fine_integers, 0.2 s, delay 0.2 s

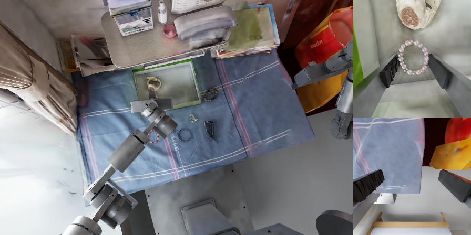R 415 -528 201, 0 -1 -100, 3 -100 1, 96. L 552 73 30, 33 -7 -94, -19 -98 0, 49. Camera 225 65 1198, 19 -6 -98, -27 -96 0
41458,-52769,20135,31299,491,27,9581,55161,7304,3043,30456,-2853,5345,4939

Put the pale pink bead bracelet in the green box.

41458,-52769,20135,31299,491,27,9581,55178,7327,2778,30461,-2820,5349,6271
